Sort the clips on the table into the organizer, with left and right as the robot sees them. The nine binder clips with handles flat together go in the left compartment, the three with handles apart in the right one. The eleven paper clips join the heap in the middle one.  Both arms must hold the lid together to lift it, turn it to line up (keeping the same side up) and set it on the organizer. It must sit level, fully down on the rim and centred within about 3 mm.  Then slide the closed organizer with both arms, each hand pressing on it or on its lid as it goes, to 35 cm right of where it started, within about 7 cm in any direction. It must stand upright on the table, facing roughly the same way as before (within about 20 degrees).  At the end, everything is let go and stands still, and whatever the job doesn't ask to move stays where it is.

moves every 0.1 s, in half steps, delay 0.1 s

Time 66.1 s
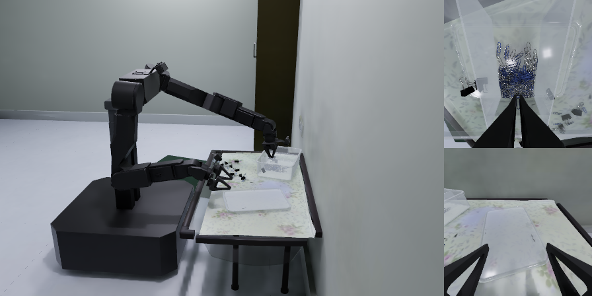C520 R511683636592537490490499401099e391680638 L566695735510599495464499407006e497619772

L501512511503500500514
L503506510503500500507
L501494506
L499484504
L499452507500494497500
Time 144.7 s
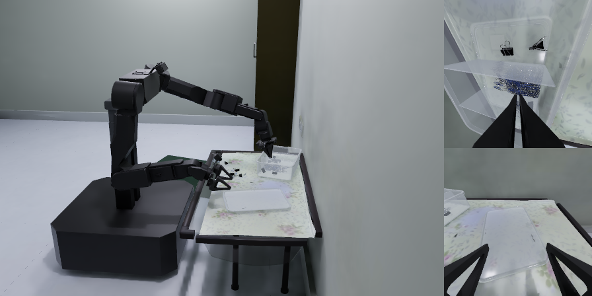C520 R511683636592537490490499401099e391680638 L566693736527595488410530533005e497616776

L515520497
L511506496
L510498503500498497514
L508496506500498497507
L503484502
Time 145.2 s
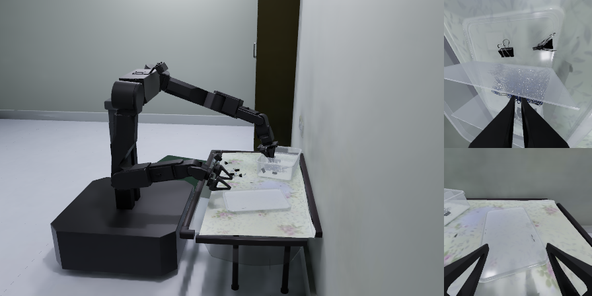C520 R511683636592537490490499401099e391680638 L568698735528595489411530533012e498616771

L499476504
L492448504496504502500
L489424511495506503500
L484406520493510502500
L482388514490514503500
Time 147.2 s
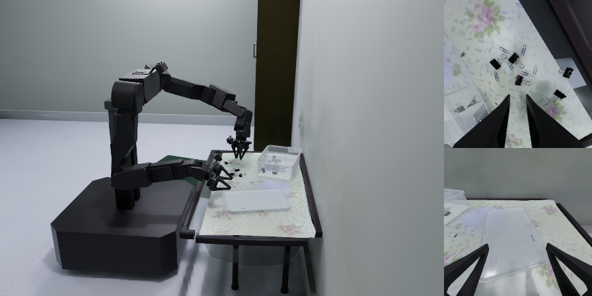C520 R511683636592537490490499401099e391680638 L521692730487597478427506568027e491612793

L469510504499510504500
L465518506499510507500
L463524509502510507500e503492500
L466520504501508506500e505490497
L477510507502508504500
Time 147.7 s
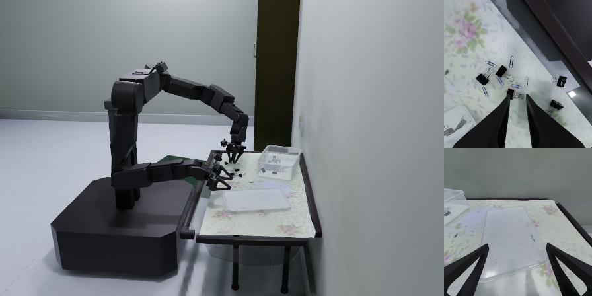C520 R511683636592537490490499401099e391680638 L513698730481596479433502574027e492613792

L488496499499506502500
L497492500
L499496502
L498500503500504500500
L493502502e505488497
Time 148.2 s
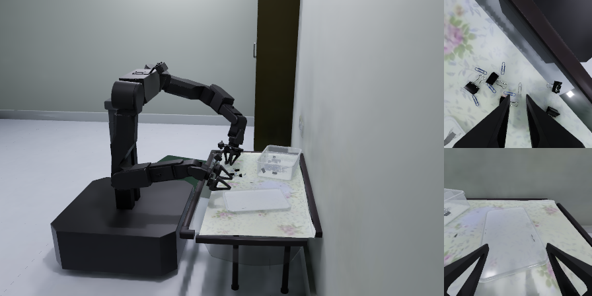C520 R511683636592537490490499401099e391680638 L510700730477595480435500576027e492613791

L493502499500504500500
L494498498
L505488494
L505488494
L505488494
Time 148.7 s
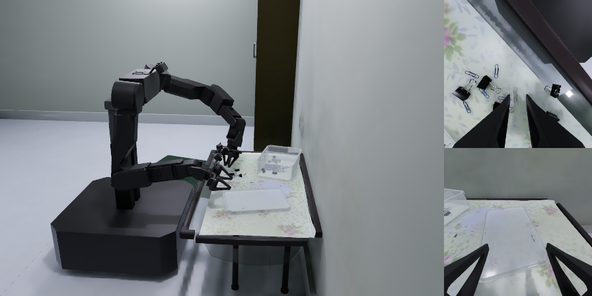C520 R511683636592537490490499401099e391680638 L507703731476595481436499576027e492613791

L505488494
L505488494
L504488495
L505488497
L507490498
L504496501
L503498500
hold
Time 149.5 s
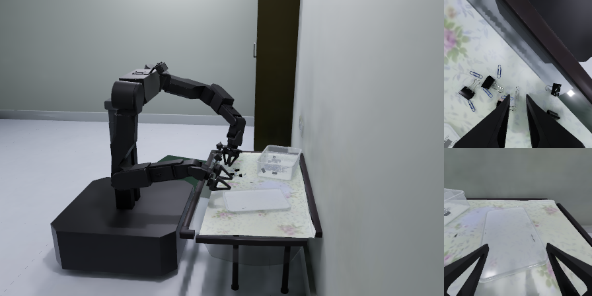C520 R511683636592537490490499401099e391680638 L508702730476595480436500577027e492612791

hold
L500510500500502500500
L498520499
L495524496502502501500
L494526498
L493524502
L492524504
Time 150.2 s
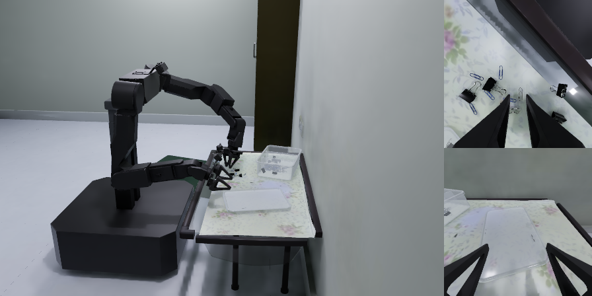C520 R511683636592537490490499401099e391680638 L509704729477596481438501579027e493613789

L489522504
L486518502
L488516503
L486516504
L486522504
L486528504
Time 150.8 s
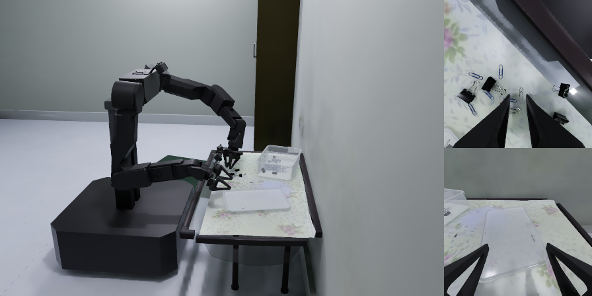C520 R511683636592537490490499401099e391680638 L509705729478596481438501579027e493613788

L489524504
L494514501500500503495
L494510501500500503495
L494508501502500501494
L496508502502500501494
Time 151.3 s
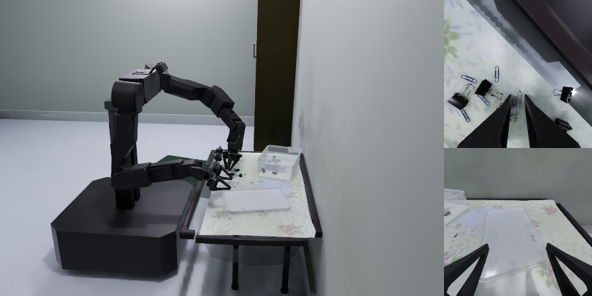C520 R511683636592537490490499401099e391680638 L508707729476595481438500579022e493614787

L494506501500500503494
L496506502502500501494
L496506502500500500494
L494506501499500502495
L493506502500500503495
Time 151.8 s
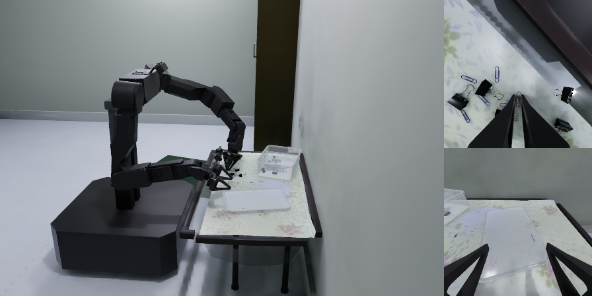C520 R511683636592537490490499401099e391680638 L508708729476595481439500579010e493615787

L495506503502500501495
L496506502502500501495
L494504501500500500495
L494506501500500500495
L494504501500500503507
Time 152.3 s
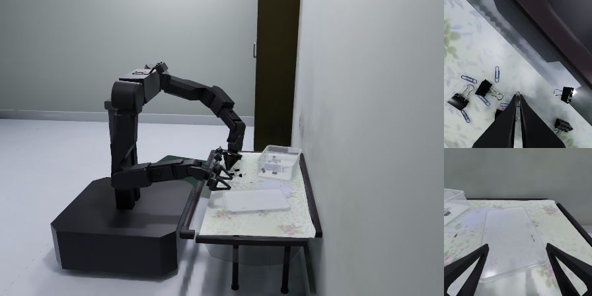C520 R511683636592537490490499401099e391680638 L508708729476595481439500579006e493615787

L493504502
L496506502
L496506502
L496506502
L496506502
L496506502
L496506502
L499492502
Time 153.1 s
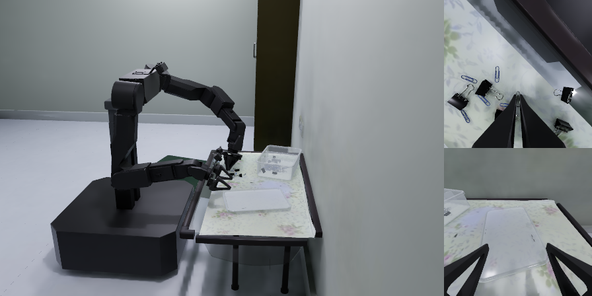C520 R511683636592537490490499401099e391680638 L508708729476595481438500579006e493614787

L500482503501502498500
L522448505504512495500
L548418507505520491500
L590390505505528478500
L597382497503534477500
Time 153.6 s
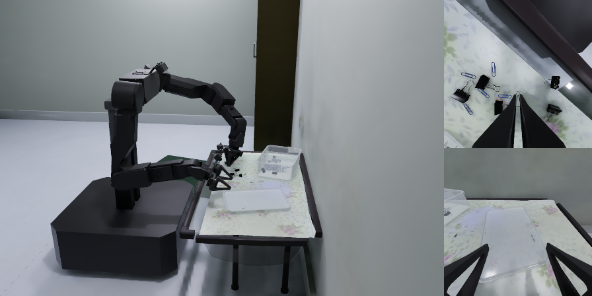C520 R511683636592537490490499401099e391680638 L512700732476596488446497584006e495608786

L590394499503534480500
L587406505505534481500
L587434510505528481500
L585456509504522482500
L581472513503518487500
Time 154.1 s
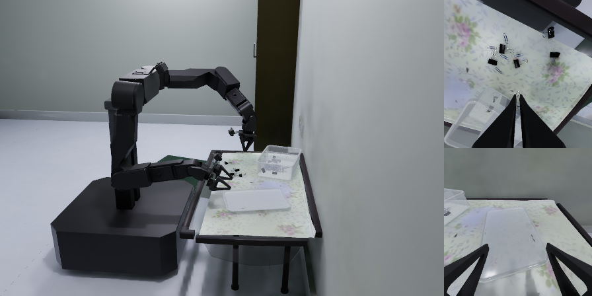C520 R511683636592537490490499401099e391680638 L532682733488599495474501597006e500587778

L557476509503508490500
L564474510501506488500e501498493
L576476507500516487500e503506490
L583484502494512488500
L547494499498506493500
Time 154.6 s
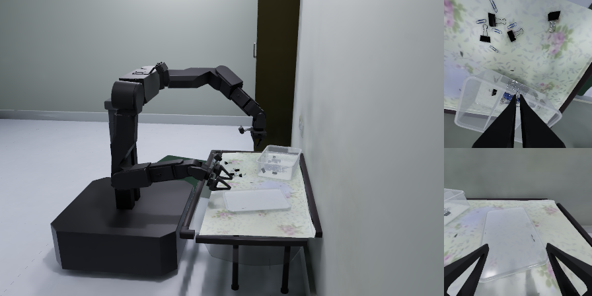C520 R511683636592537490490499401099e391680638 L549679736497600499489501599006e501585772

L550496504501506493500
L565498508499516492500
L564498510500510490500e504528482
L553514514501508488500e501540488
L542534498493512492500
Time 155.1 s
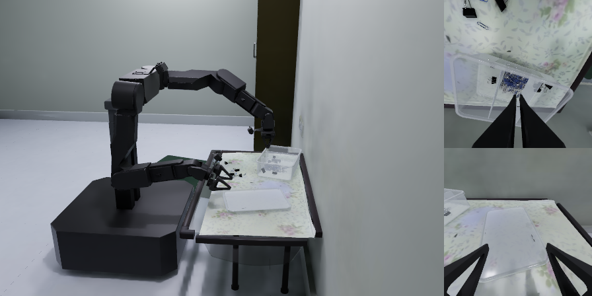C520 R511683636592537490490499401099e391680638 L562680737504600500503500600006e502590766

L529552495496514492500
L522558495497512490500
L510536503498506496500
L508530506500500497500
L514528501499502494500e496534489
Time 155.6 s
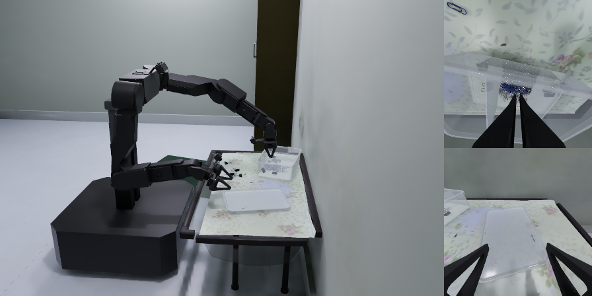C520 R511683636592537490490499401099e391680638 L566693736508600497514502599006e502601762

L510526497e496532489
L500520490493496502500
L508498493496498499514
L512488494497498498506
L508480493
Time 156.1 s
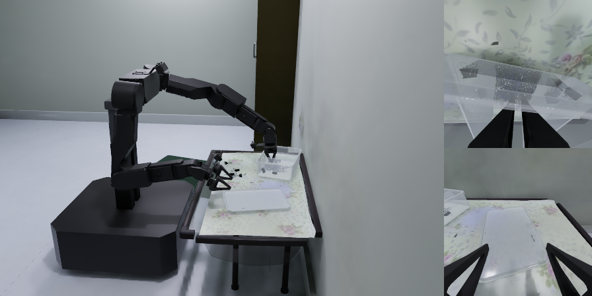C520 R511683636592537490490499401099e391680638 L567699737510599498515500599013e501607760

L506472492
L502442494
L504414495
L500392510494498498500
L485396519496494502500
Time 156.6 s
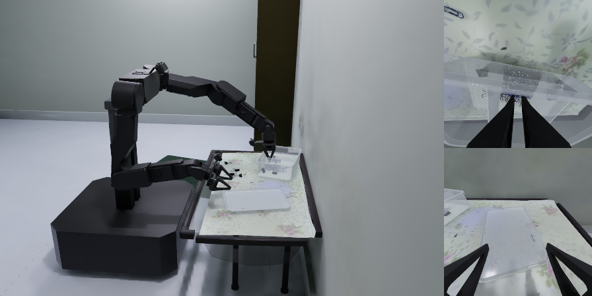C520 R511683636592537490490499401099e391680638 L565692735509600499515499599012e502602763

L454432517497492510519
L440458511496492515519
L437472512496494515510
L443478521497490513500
L443480524496488515500
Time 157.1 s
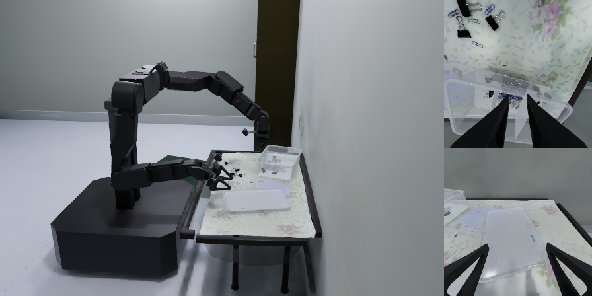C520 R511683636592537490490499401099e391680638 L552684741497600501506500600030e500593776

L440486524498488516500
L463484514498494509500
L466494514495494509500
L455506518496488515500
L444516529496484518500
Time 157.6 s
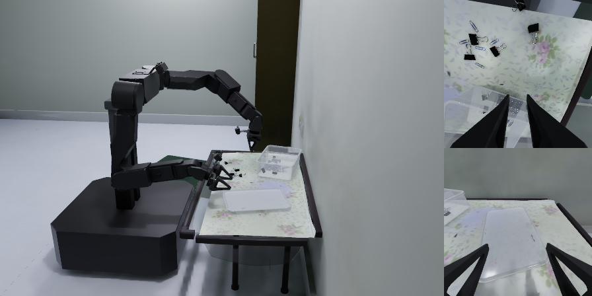C520 R511683636592537490490499401099e391680638 L539685745484599500497500600030e498592783

L457514522499490512500
L455518518497492513500
L449518516495488516500
L439528526495486519500e481530541
L457520522496490512500
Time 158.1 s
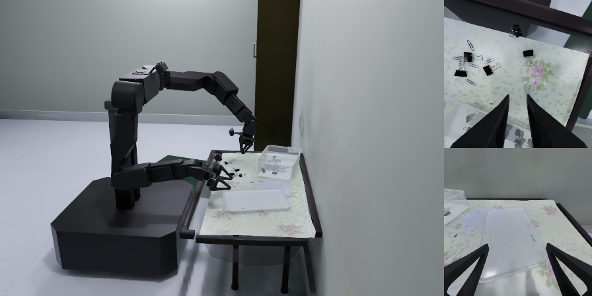C520 R511683636592537490490499401099e391680638 L526691750471596497487499599030e496596788

L467514512494492508500
L475508509494492508500
L473512512495490509500
L473512515497490508500
L481504511496492505500
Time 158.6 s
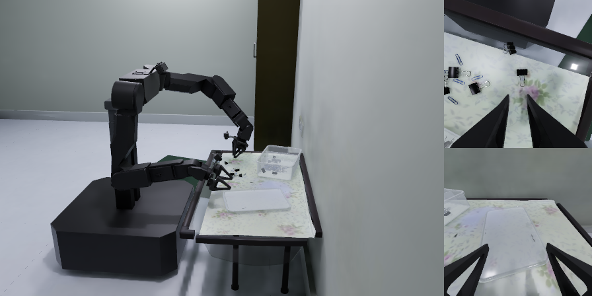C520 R511683636592537490490499401099e391680638 L517698753462592494481498598030e494602792

L488500509495494503500
L495496503496496502500
L496498505496496502500
L498498503496494502500
L495502506498494503500
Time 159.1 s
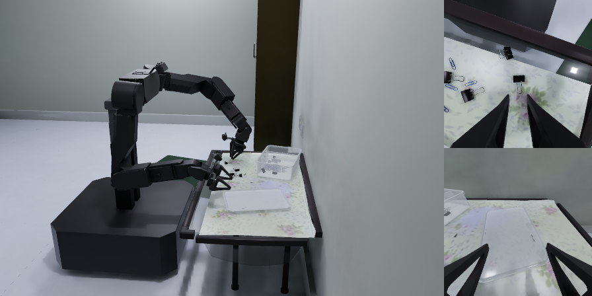C520 R511683636592537490490499401099e391680638 L513700754459591493480498598030e493604793

L494502508496494502500
L498502509497494500500
L501496508497494500500
L506492505
L509490505
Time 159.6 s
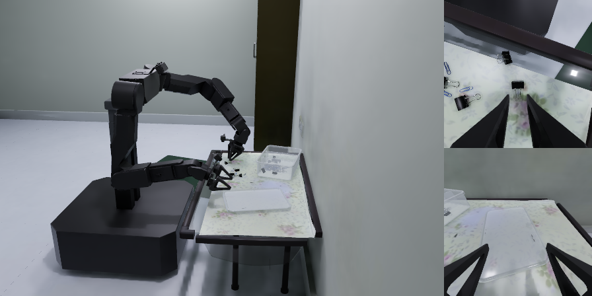C520 R511683636592537490490499401099e391680638 L511702754457590492479498598030e492605794

L509490505
L508490503
L508490503
L506492505
L505494504
L504494501
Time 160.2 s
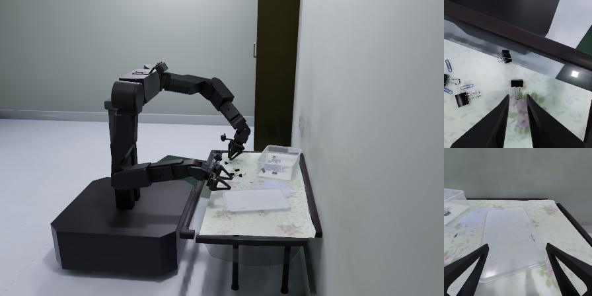C520 R511683636592537490490499401099e391680638 L511702755457590491477499597030e492605795

L504496498
L503496500
hold
L500510500
L501518498
L500520497
L492524497
L491524495
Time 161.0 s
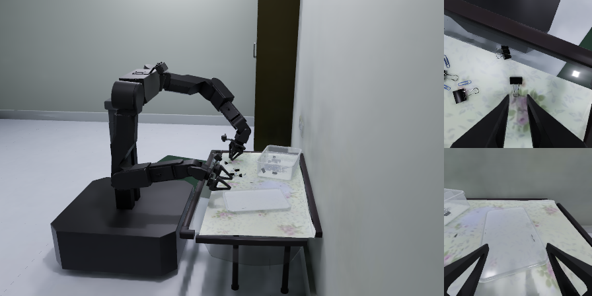C520 R511683636592537490490499401099e391680638 L513703756458590490476500597030e492606795

L495520493
L496512492
L494508488
L496508486
L496508486
L496514486
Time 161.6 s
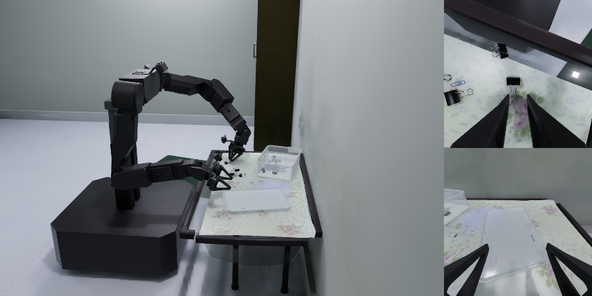C520 R511683636592537490490499401099e391680638 L512705757458590490475499597030e491607795

L495518491
L497514498
L500508500500498500495
L500504497500500500495
L498504499500500500493
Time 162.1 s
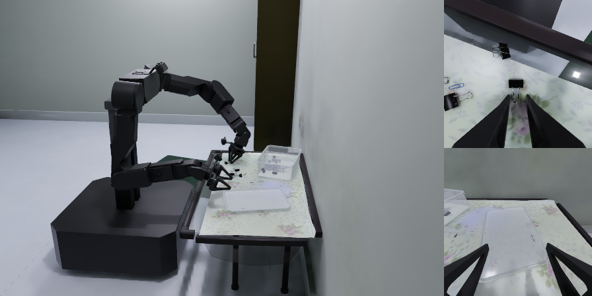C520 R511683636592537490490499401099e391680638 L512707755458590489475500597027e492609794

L497504498500500500493
L498504499502500501493
L498502499502502501493
L498502499500500500493
L497500500500500500494
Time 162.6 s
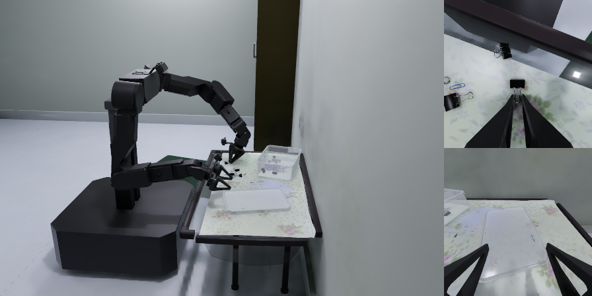C520 R511683636592537490490499401099e391680638 L512707755458590489475500597013e492609793

L498500503500500500495
L498502503500500500495
L499502504502500501495
L498500503502500501495
L499500502500500500506
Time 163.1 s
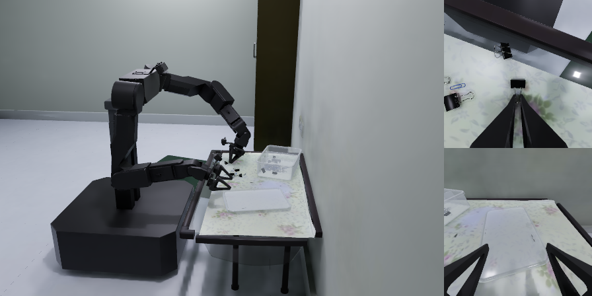C520 R511683636592537490490499401099e391680638 L512707755458590489475500597008e492609793

hold
hold
hold
L503490500
L506478499500502497500
L530452501501506488500
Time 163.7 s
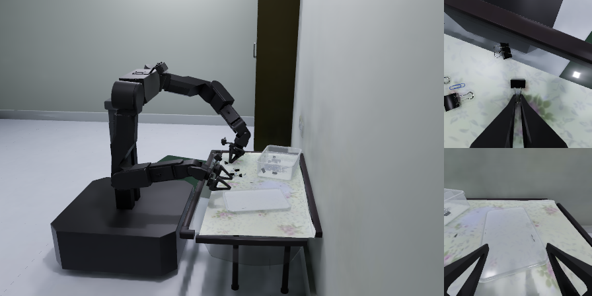C520 R511683636592537490490499401099e391680638 L512707755458590490475500597008e492608793

L552426503502512481500
L588406511504516470500
L598404511503518467500
L595410512500518467500
L594410513500518467500
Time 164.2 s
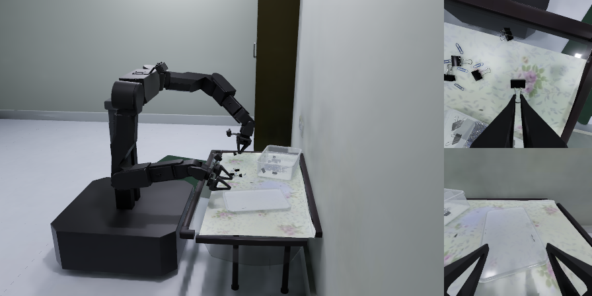C520 R511683636592537490490499401099e391680638 L527692754475597496489501599008e493597794

L594410516502516466500
L596410517500516464500
L589430517498514470500
L584448523499510476500
L581462523500508477500
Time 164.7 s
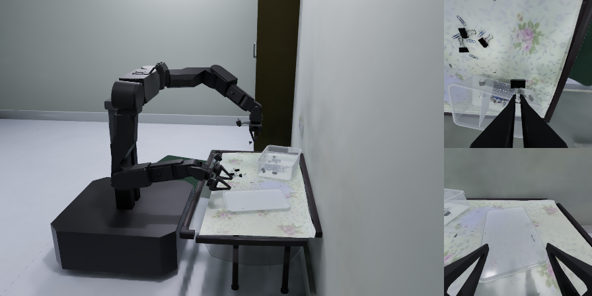C520 R511683636592537490490499401099e391680638 L547675755499600496508504600008e494587794

L584470516499506476500
L589474509499508476500
L577482502499508482500
L567502496497504485500
L560524499497504488500
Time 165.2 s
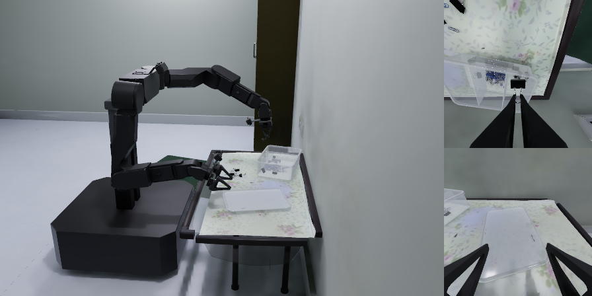C520 R511683636592537490490499401099e391680638 L565671758516599493517504598008e495588790

L540554501
L528564497
L518540496
L515534497
L522538497
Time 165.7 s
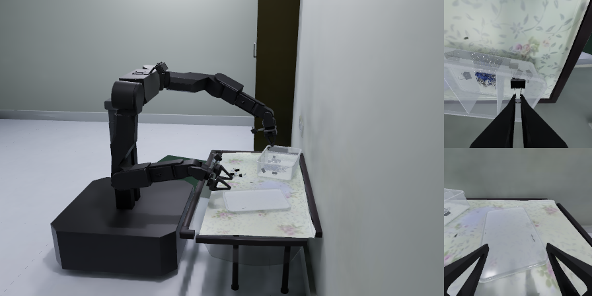C520 R511683636592537490490499401099e391680638 L571684758518598492519504598009e498597782

L515548494
L512544491
L514516496
L517500501
L513496500501500496514
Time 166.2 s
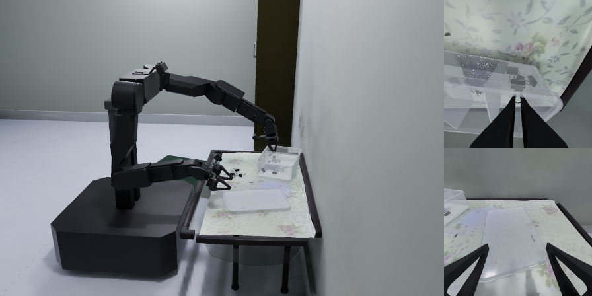C520 R511683636592537490490499401099e391680638 L573693757518598493519504598009e500605774

L507500495500500497508
L499492492
L499480492499498502500
L491448493501490506500
L487418497501484508500
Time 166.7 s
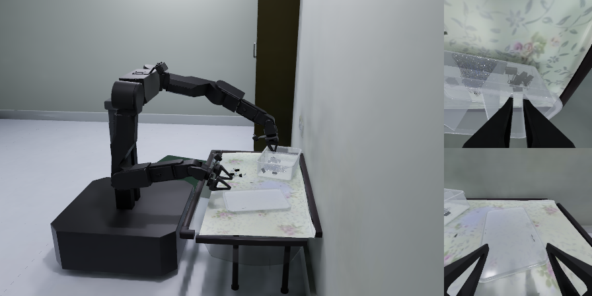C520 R511683636592537490490499401099e391680638 L572694757517598495516502599017e499604775

L476410491497484508500
L460430486498480506500
L452462477497490510500
L449476462495494509512
L448476459498488506512
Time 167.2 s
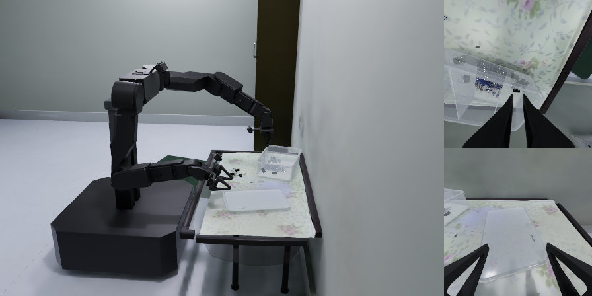C520 R511683636592537490490499401099e391680638 L562683756507600499498501600019e498595783

L444474458495490506506
L466476468495496503500e492492519
L469476465498494503500
L457484461498486506500
L443488447495490509500
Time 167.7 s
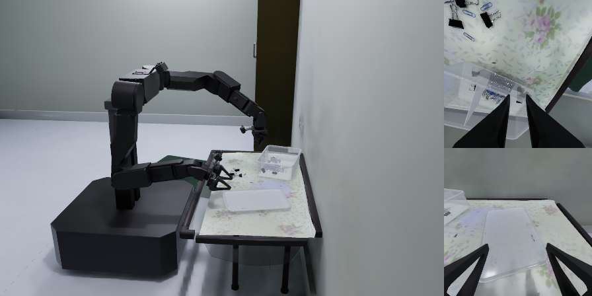C520 R511683636592537490490499401099e391680638 L549681749500600500485500599027e497594786

L459490458496494505500
L455498457495494506500
L445504454495488509500
L438504446494490511500
L456500455494496508500
